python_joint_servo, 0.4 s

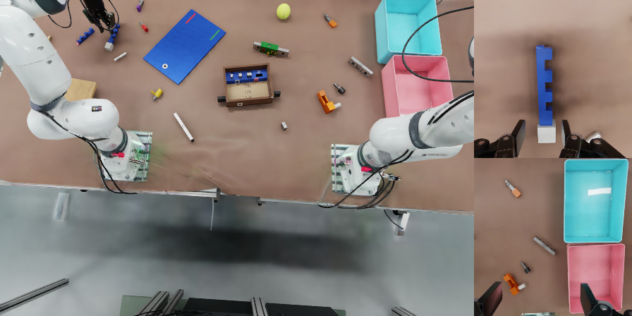R joints -4 -2 -2 -86 -1 83 -3, 529 -584 495, -4 0 -100, -4 -100 1, 85. L joints 13 33 1 -101 6 118 18, 557 679 60, -28 4 -96, -15 -99 1, 44. Camera -246 9 1035, 22 1 -98, 6 -100 0
right.servo_j([-0.075, -0.035, -0.027, -1.509, -0.016, 1.452, -0.055])
right.gripper.move(0.085)
left.servo_j([0.231, 0.582, 0.010, -1.767, 0.099, 2.056, 0.322])
left.gripper.move(0.044)

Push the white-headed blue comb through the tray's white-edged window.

left.servo_j([0.233, 0.600, 0.012, -1.798, 0.101, 2.099, 0.318])
